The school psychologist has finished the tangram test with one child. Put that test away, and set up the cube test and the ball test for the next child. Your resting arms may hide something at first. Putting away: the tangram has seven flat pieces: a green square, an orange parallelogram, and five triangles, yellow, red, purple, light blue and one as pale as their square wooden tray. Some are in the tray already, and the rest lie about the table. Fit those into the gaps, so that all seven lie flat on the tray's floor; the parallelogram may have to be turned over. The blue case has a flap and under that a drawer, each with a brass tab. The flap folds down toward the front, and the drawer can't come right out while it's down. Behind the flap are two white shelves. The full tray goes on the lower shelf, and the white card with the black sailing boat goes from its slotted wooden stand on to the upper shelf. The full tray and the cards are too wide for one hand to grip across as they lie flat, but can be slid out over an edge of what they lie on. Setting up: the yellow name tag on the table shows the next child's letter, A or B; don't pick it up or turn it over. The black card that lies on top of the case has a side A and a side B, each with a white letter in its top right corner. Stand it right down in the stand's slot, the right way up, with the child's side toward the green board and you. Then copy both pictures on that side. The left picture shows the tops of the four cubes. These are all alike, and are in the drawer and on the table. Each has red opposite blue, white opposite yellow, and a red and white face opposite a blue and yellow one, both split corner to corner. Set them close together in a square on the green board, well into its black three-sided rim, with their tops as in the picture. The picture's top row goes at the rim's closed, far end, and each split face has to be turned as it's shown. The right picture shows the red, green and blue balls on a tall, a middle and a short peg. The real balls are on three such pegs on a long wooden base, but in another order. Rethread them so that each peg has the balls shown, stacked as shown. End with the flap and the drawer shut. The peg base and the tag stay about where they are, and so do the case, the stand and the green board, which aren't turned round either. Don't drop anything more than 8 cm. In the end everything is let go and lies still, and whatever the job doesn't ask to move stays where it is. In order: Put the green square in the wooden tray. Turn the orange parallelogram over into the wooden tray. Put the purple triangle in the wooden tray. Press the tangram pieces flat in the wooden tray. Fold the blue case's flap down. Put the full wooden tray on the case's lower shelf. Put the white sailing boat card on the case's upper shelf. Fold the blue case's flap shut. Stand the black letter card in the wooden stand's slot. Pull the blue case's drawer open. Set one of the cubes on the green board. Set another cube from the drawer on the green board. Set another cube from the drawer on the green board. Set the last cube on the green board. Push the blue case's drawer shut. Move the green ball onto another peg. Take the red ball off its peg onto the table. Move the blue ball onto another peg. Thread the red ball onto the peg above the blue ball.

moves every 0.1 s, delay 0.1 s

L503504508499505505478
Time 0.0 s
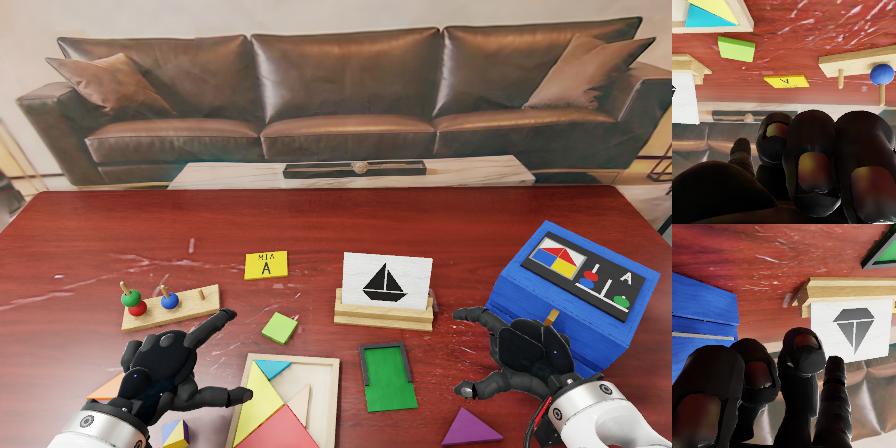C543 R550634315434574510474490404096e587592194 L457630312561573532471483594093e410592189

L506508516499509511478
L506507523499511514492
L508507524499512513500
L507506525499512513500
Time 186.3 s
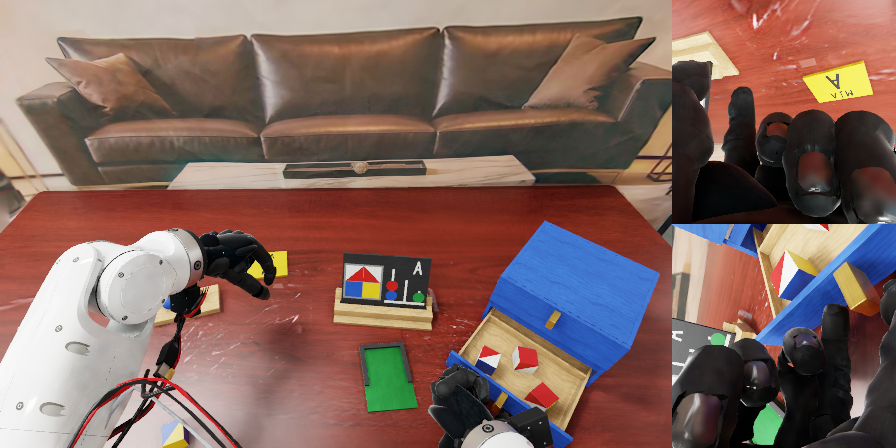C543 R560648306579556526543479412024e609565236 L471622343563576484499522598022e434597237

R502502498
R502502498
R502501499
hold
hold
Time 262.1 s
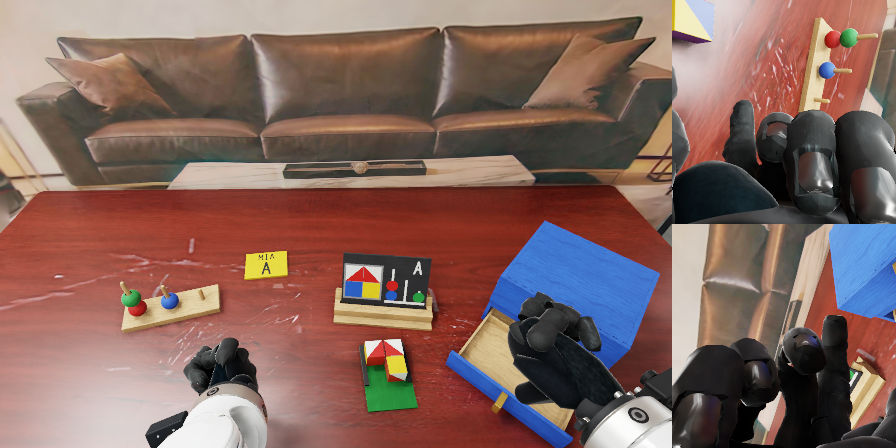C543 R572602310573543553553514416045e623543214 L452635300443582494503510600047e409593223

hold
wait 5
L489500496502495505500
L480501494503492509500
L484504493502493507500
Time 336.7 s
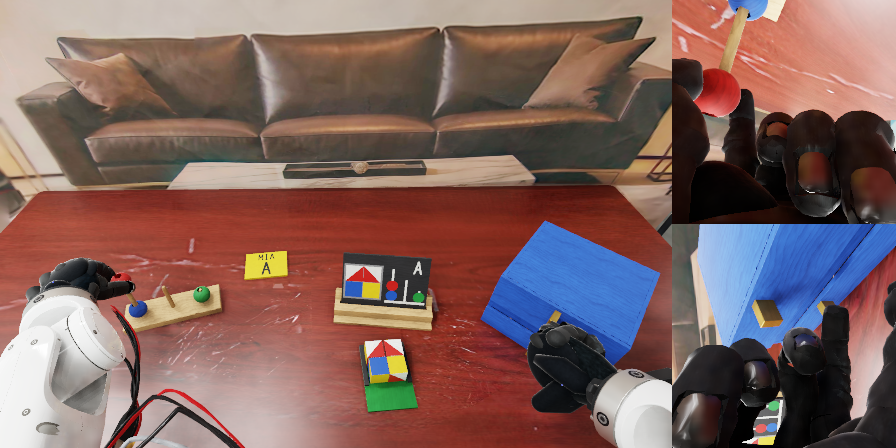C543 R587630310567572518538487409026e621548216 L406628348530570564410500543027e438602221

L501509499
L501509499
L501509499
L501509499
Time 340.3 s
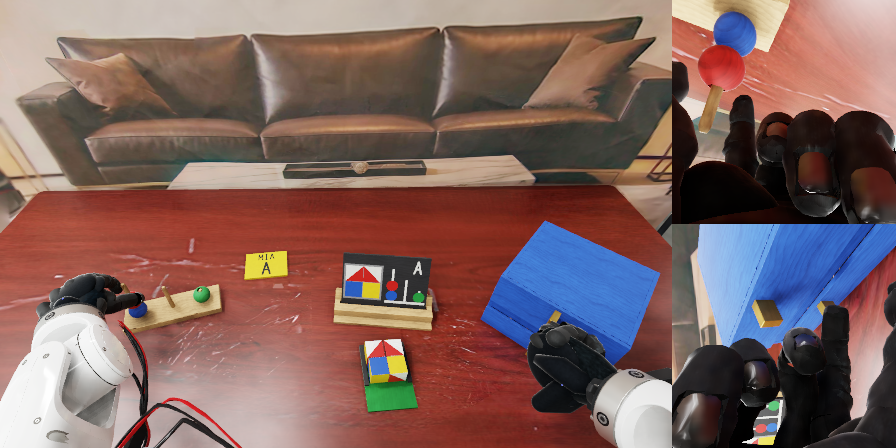C543 R587630310567572518538487409026e621548216 L406634346531571564410501543039e439602219

L499477469
L499488464
L498496465
L497498465
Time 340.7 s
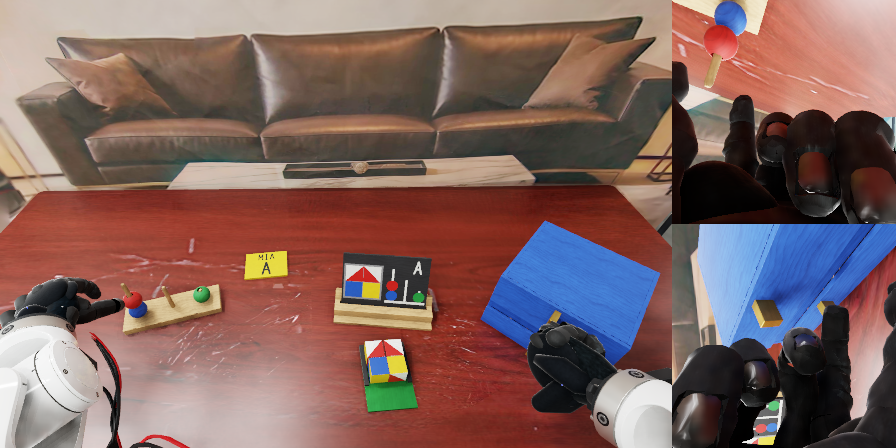C543 R587630310567572518538487409026e621548216 L406625335530570564410500543039e438603208

L497499466
L496501468
L498501478
L498500483
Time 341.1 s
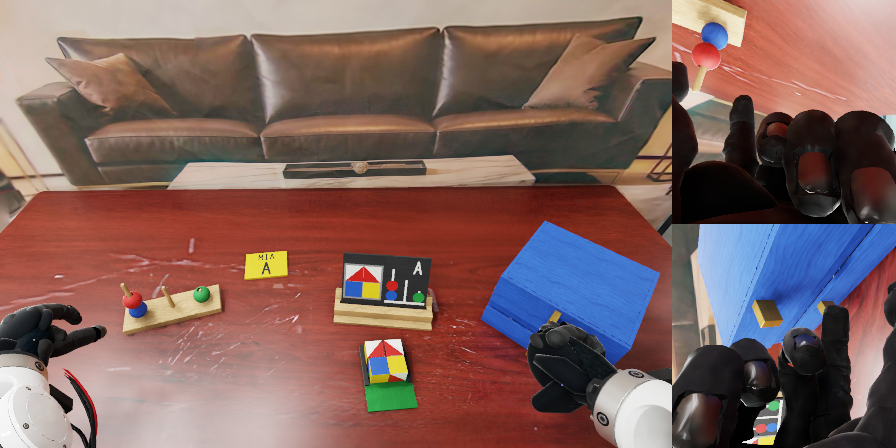C543 R587630310567572518538487409026e621548216 L405625323530570564410500543039e438602197

L498499485
L497500485
L498500487
L499500490
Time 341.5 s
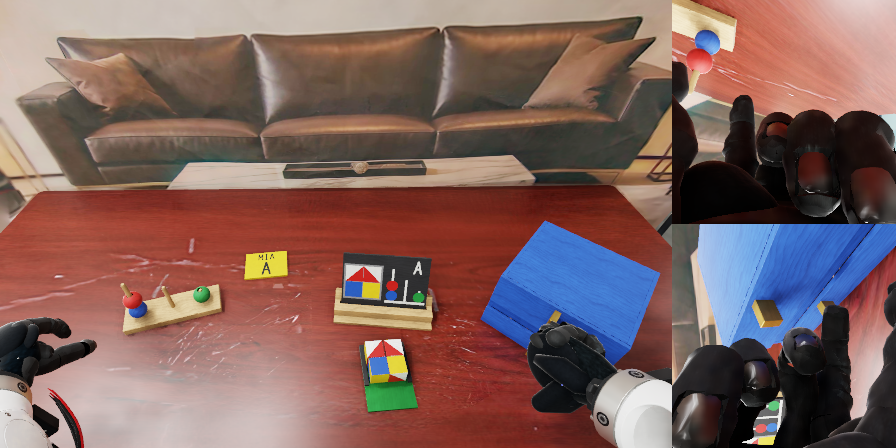C543 R587630310567572518538487409026e621548216 L404625317530570564410500543039e439601191

L499500492
L499499492
L499499492
L499499492
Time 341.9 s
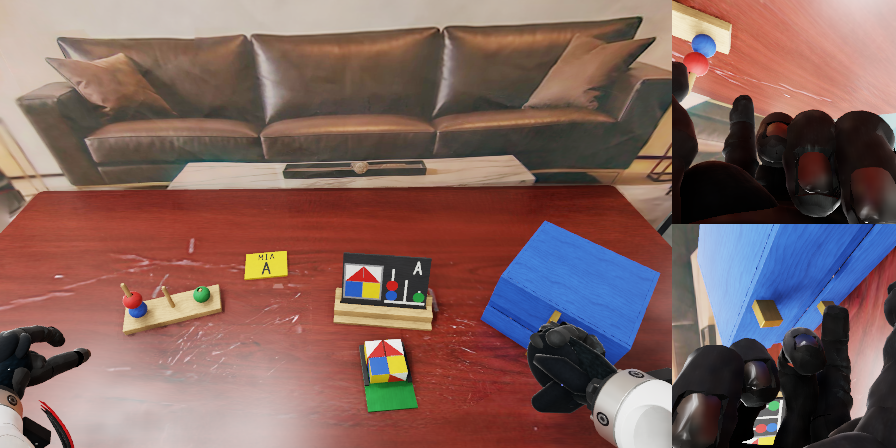C543 R587630310567572518538487409026e621548216 L403624314530570564410500543039e439600189

L499500495
L500500497
hold
hold
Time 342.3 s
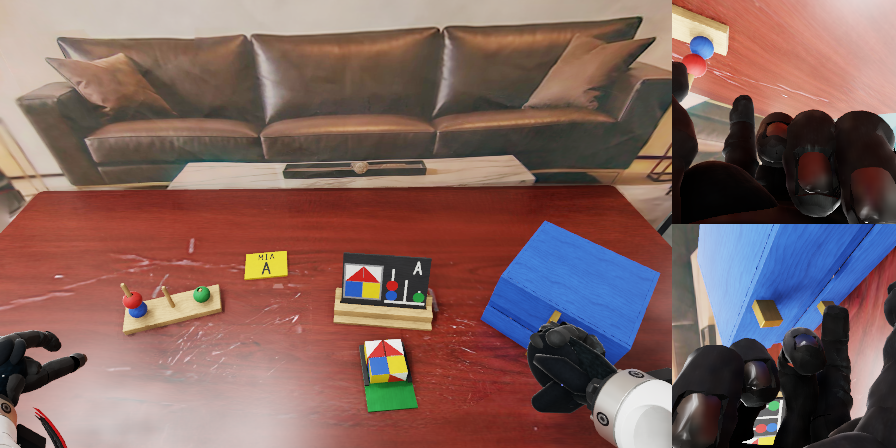C543 R587630310567572518538487409026e621548216 L403624313530571564410500543039e439600187

hold
hold
hold
hold
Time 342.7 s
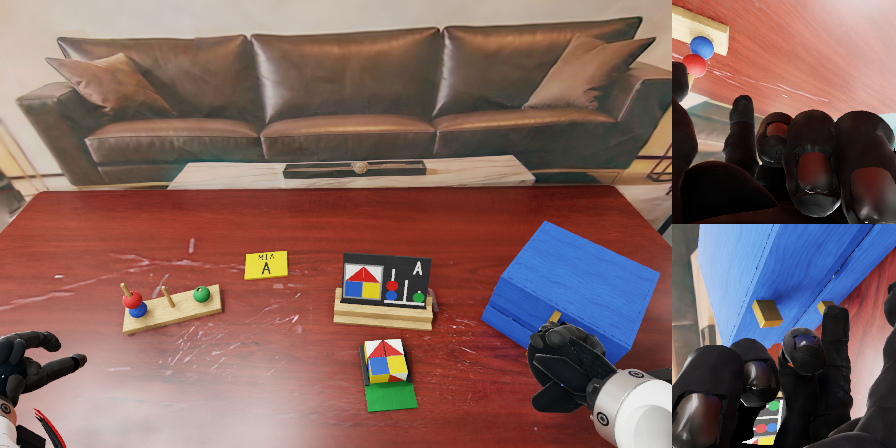C543 R587630310567572518538487409026e621548216 L403624313530571564410500543039e439600187

hold
hold
hold
hold
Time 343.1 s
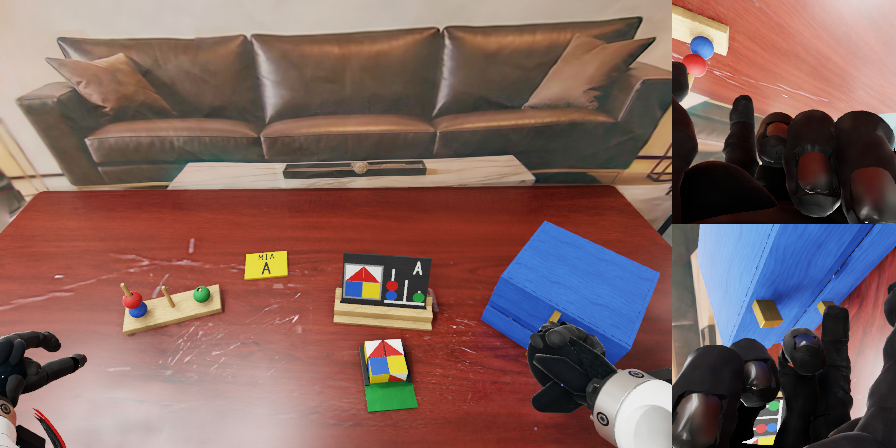C543 R587630310567572518538487409026e621548216 L403624313530571564410500543039e439600187

hold
hold
hold
hold
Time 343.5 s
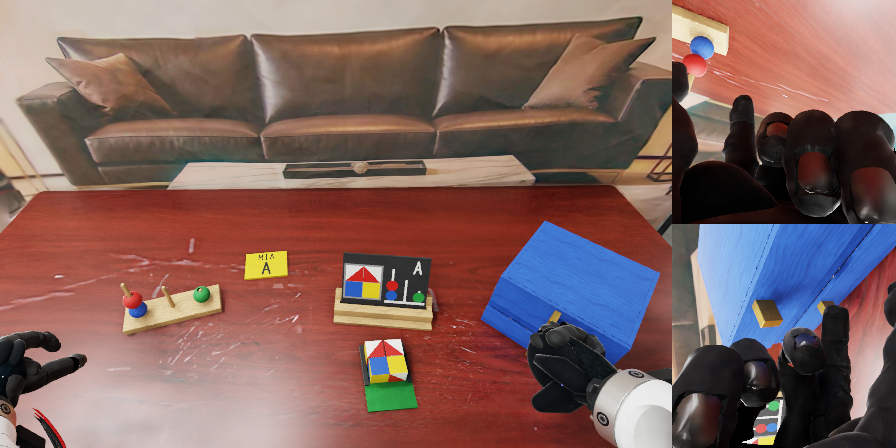C543 R587630310567572518538487409026e621548216 L403624313530571564410500543039e439600187

done
